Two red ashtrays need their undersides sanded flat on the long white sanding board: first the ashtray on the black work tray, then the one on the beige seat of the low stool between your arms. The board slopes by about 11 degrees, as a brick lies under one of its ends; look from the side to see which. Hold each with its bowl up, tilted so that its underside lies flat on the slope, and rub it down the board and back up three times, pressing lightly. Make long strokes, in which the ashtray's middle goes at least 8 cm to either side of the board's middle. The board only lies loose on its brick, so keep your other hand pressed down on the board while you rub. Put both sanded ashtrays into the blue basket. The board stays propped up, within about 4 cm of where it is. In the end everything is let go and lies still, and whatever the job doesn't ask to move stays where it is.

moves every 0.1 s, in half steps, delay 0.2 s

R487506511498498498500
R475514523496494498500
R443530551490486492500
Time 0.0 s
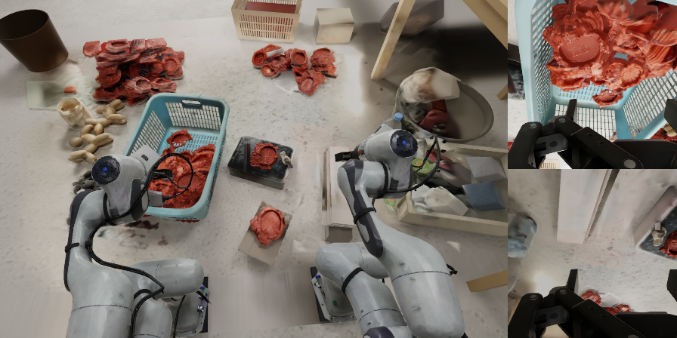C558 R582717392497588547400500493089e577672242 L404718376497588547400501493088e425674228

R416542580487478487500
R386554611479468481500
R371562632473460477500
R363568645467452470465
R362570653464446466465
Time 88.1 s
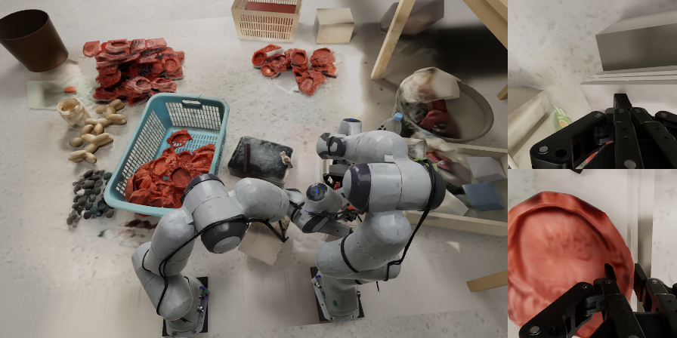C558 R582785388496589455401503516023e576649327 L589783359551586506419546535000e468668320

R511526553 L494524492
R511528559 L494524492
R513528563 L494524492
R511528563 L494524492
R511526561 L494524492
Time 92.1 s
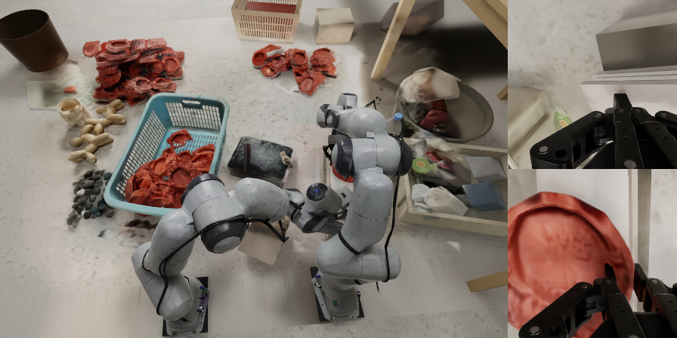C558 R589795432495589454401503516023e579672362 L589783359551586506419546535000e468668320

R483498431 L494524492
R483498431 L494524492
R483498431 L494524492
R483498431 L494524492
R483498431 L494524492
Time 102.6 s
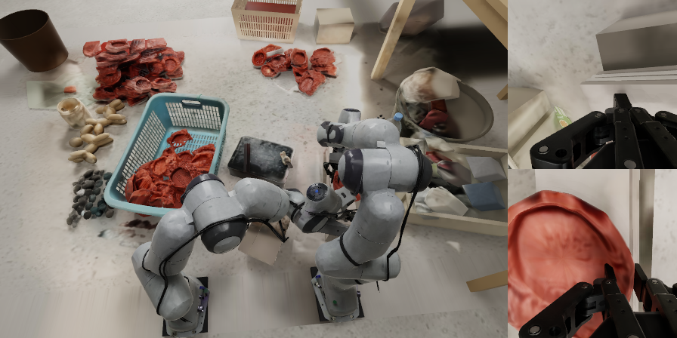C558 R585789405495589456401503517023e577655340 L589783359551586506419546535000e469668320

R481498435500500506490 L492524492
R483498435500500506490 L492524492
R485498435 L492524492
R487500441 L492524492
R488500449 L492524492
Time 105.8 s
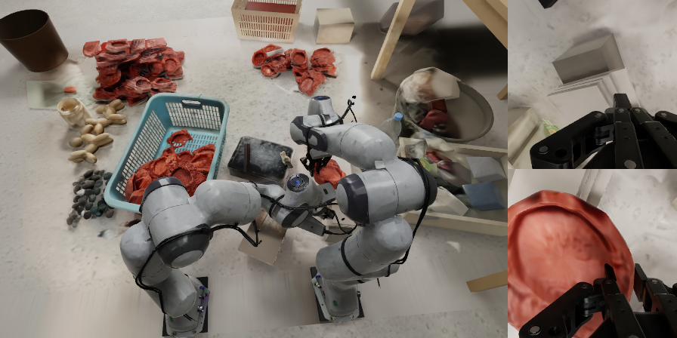C558 R555765403508593464405496469023e570648322 L559769355539592504421531552000e447652306

R355432565512398503490 L310466381530546538500
R352436569512396503490 L324472365532548538500
R350442571514394503490 L351478349532546536500
R348446575514394505490 L370484339532546534500
R346452577516394505490 L394490337532544532500
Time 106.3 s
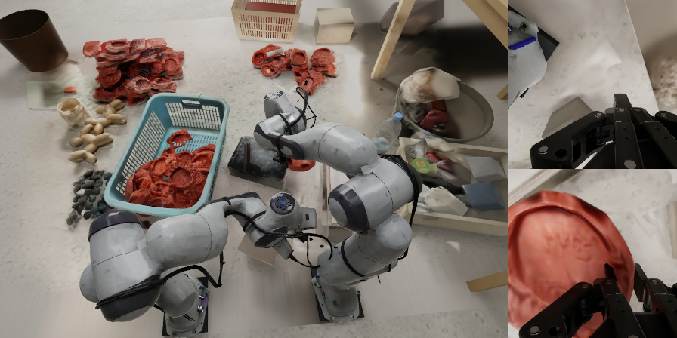C558 R526754410522596483443498418023e564649321 L530766334519598508435507576000e426647281

R346454575516394505490 L410494337531540530500
R344456572514394503490 L427498352529530525500
R342458570514394501490 L438500369525524521500
R338460568514394497490 L450500409521516515500
R334464568514396495490 L459498442515510511500
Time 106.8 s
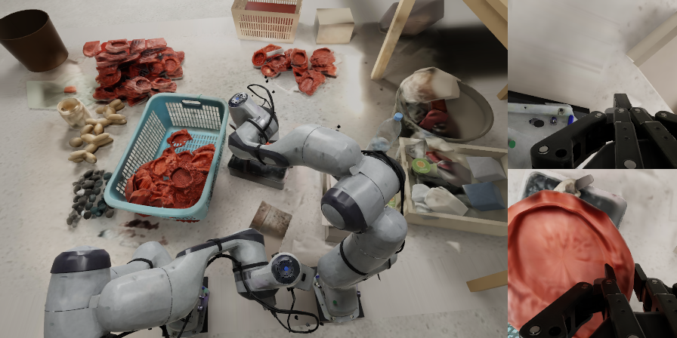C558 R498747418521597508509507401023e559650324 L517765299504598518459485590000e409651264

R331468566514396495490 L471492479512504507500
R327470566514396495490 L478488501508500504500
R323472565514396495490 L481488513508498502500
R319474563516396495490 L481488515508498502500
R313480563514398495490 L483488517508498502500
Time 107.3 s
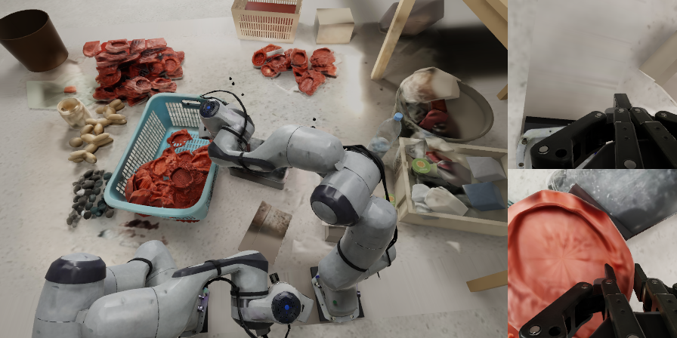C558 R468742424510595528571513431023e552654331 L513767287501597523466479592000e405653261

R309484561514400497490 L483488517508498502500
R309488561514406497490 L485488515506498500500
R307490561514410499490 L489490513506500498500
R307492563512416499490 L493494512
R307492563510422498490 L496500510
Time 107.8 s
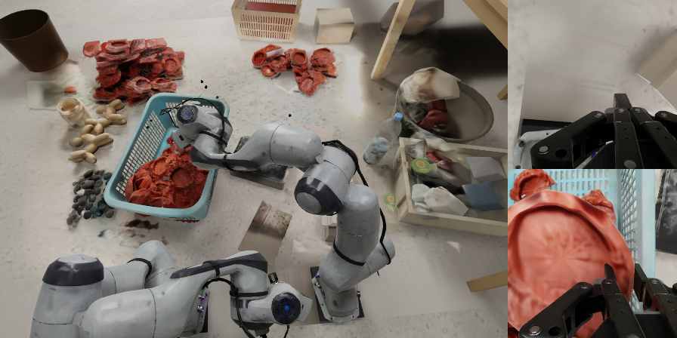C558 R432741428489592537599513498023e540666342 L511765288500597525466477591000e403654260

R317522565510430498490 L496506508
R333554566508438498490 L496508504
R383602562506456498490 L500506500
R427636561504470500490 L502504496
R471632559502486500490 L504502496
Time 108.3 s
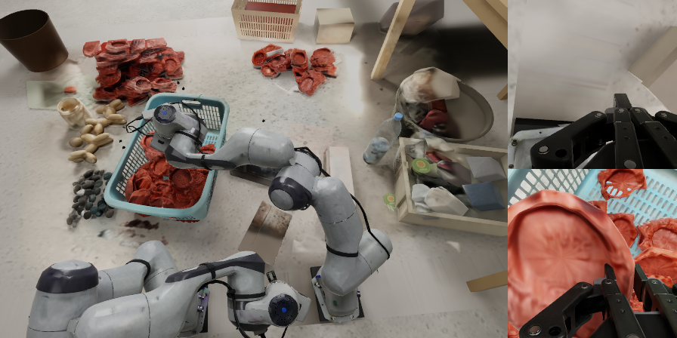C558 R402744430473590534590510543023e525684351 L510765289500596527465474590000e401655258

R493606556 L506502496
R504570550 L506502496
R506548544 L504502496
R510532541 L504502496
R510528537 L502504496
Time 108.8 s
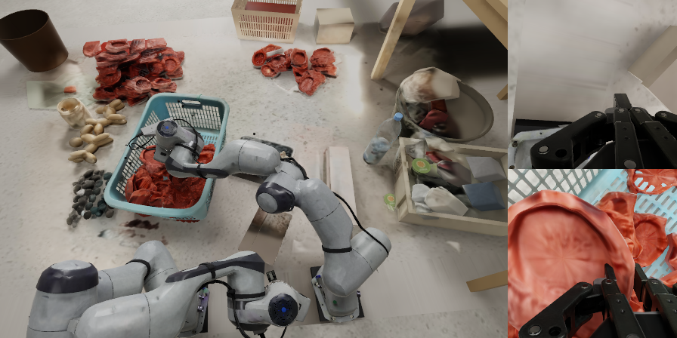C558 R394767433470590531584510553023e517701355 L510765289500596527466474591000e401655258

R508522536
R508522536
R510522535
R510524535
R512520535502506500490
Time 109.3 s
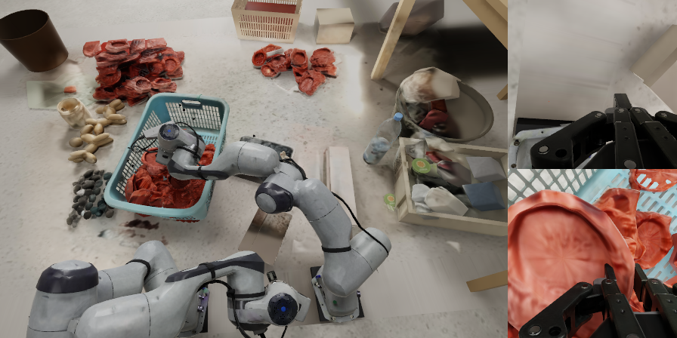C558 R393772434469590531584510554023e516704355 L511765289501596526466475591000e401655258

R514514535502506500490
R514510533502506498490
R514508533502506498490
R514508533502506498490
R514508533502506498490
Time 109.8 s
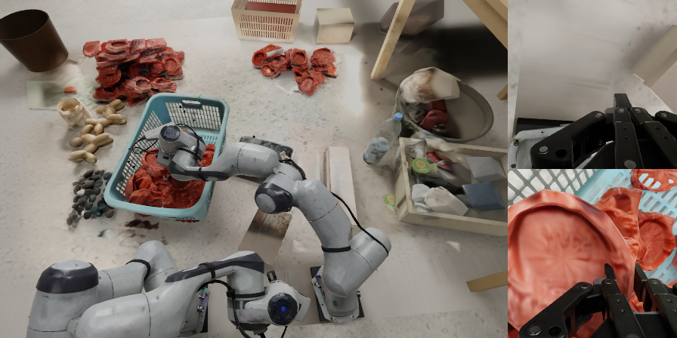C558 R393774434469590531584511554023e516705356 L511765289501596526466475591000e401655258

R515508531502506498490
R513508523
R509508514
R506506506
R502506500
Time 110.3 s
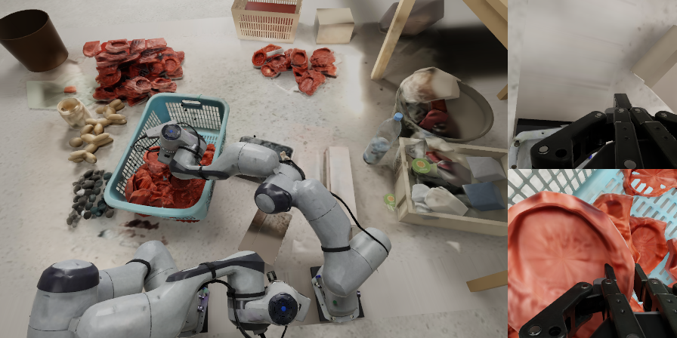C558 R394774438470589533585509553023e516706356 L511766289501597526466476591000e402655259

R500504496
R498504492
R498504492
R498504492
R498504492
R498504492
R498504492
R498504492
R498504494
R500502496
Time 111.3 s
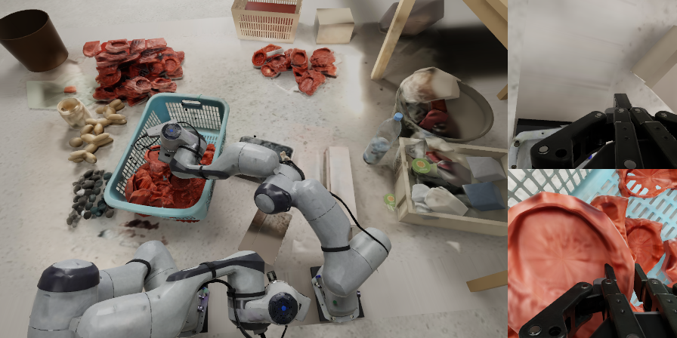C558 R395775439470590533585509552023e516707356 L511766289501597526466476591000e402654259

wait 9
R500504498496500498490
R500506498496500496490
R500508498494500494490
R500508500494500492490
R498508500494498494522
R498508500494498494522
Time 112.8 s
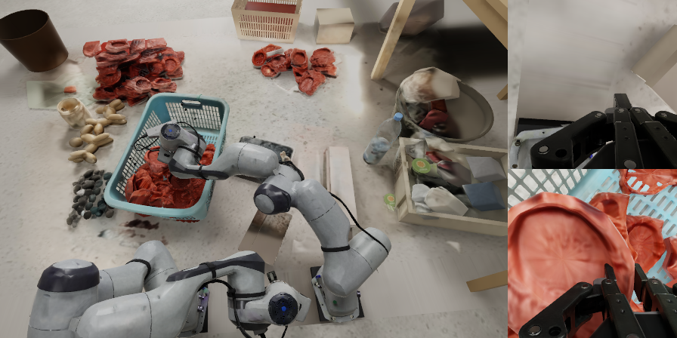C558 R395775438472590532586509551023e515708356 L511765289501597526466476591000e402654259

R498508500496496496522
R496502504498496500514
R496488508
R495474512
R498476510
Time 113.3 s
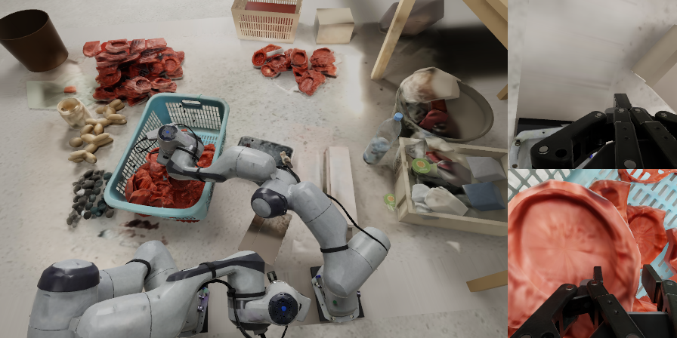C558 R395779437475592530586507550045e513713355 L511765289501597526466476591000e402654259

R500482506
R500492502
Re498502498
hold
hold
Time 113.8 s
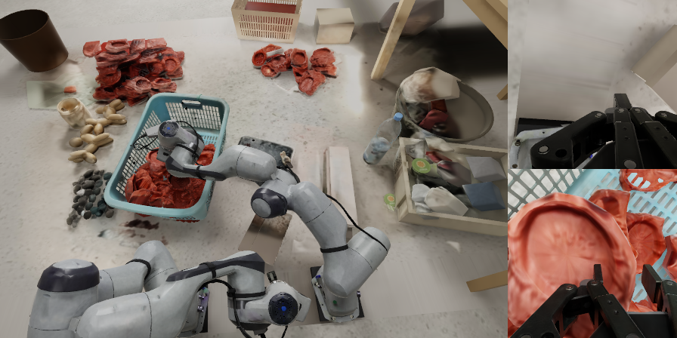C558 R394776438473592530585508551045e513713355 L511765289501597526466476591000e402654259

R502486498
R502472498
R506436494
R510402490502500500500
R521372479502500502500
R534360468502500504500
R548366456
R558378451500502500500
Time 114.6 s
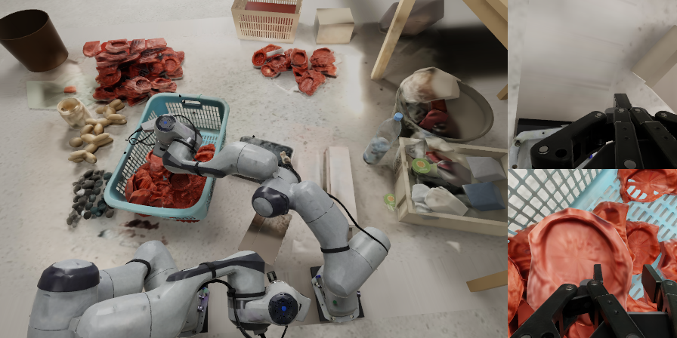C558 R394759437471590532585509552045e515705354 L511765289501597526466476591000e402654259

R556410455
R550440458
R538474470
R527496479
R519506487
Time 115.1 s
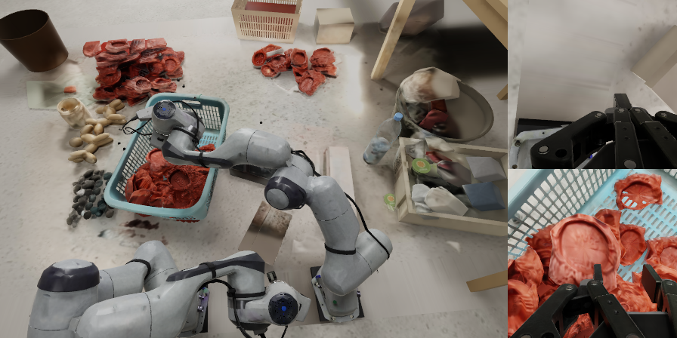C558 R400740432470590533584509553045e523688353 L511765289501597526466476591000e402654259

R512508491
R510504492
R508500492
R506496494
R502494496
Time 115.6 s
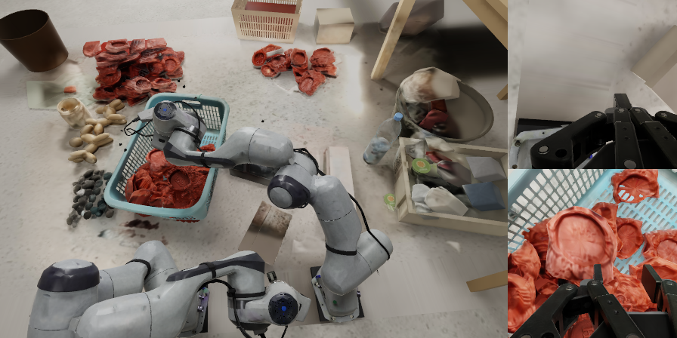C558 R402741431472590532585508552045e525685352 L511765289501597526466476591000e402654259

hold
hold
R496502502
R496502504
R496502504
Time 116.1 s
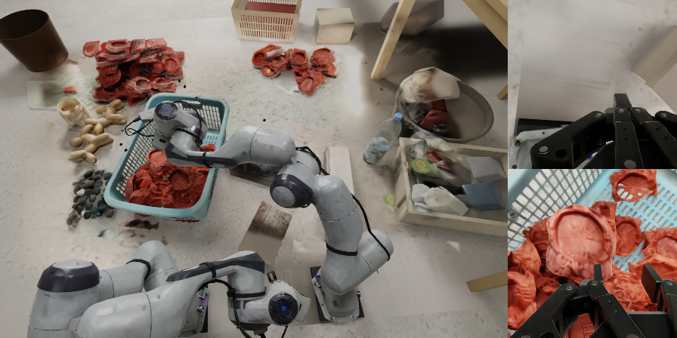C558 R402741430471590532585509551045e526683352 L511765289501597526466476591000e402654259

R496502504
R496502504
R496502504
R496502504
R496502504
R496502504
R496502504
R496500504
R496500504
R496498502
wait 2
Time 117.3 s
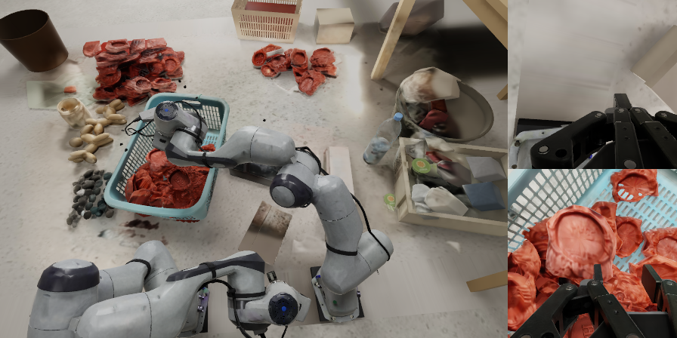C558 R402741430471590532585509551045e526683352 L511765289501597526466476591000e402654259

hold
hold
hold
hold
hold
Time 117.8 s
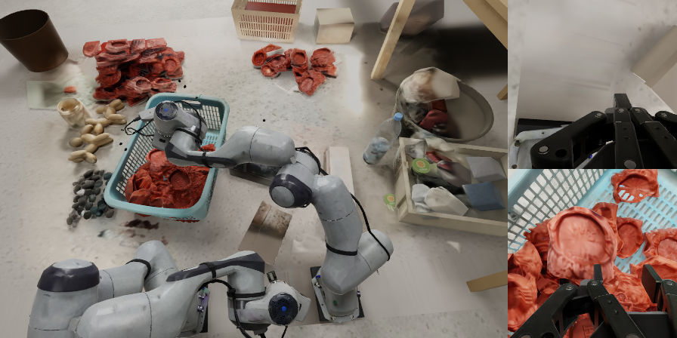C558 R402741430471590532585510551045e526684352 L511765289501597526466476591000e402654259

done
